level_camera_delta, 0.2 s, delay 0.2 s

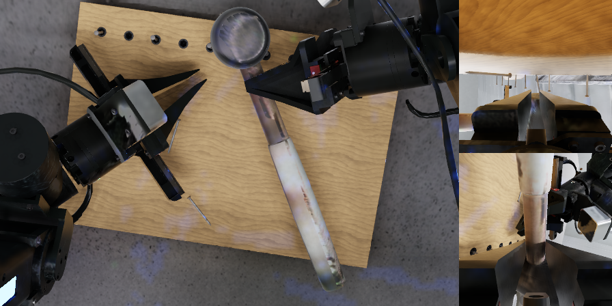R 3 608 -22, -90 40 -19, -37 -92 -16, 20. L -67 657 -22, 78 36 52, -56 2 83, 9. Camera 708, -4 99 -14, 100 5 0

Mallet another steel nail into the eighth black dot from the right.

R505515498499501492480 L491497494500500500499
